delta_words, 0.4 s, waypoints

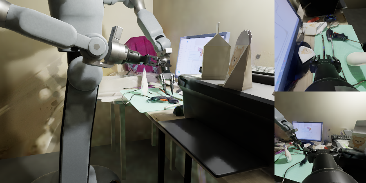R 106 72 818, 87 24 43, 45 -2 -89, 102. L 180 256 1114, 12 89 -43, -97 0 -25, 35. Camera 343, 0 22 98, 100 1 0

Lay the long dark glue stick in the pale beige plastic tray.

L tipaway 1 close 5
